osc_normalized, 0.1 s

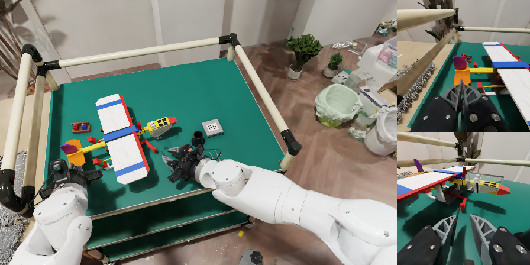R 615 3 49, 72 56 -42, 61 -79 0, 29. L 586 264 112, 81 14 -57, 17 -99 -1, 0. Camera 183 14 767, 56 -15 -82, -24 -97 1

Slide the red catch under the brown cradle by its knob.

[0.000, 0.000, 0.000, 0.000, 0.000, 0.000, 0.30, 0.002, -0.001, 0.003, 0.000, 0.000, 0.000, 1.00]
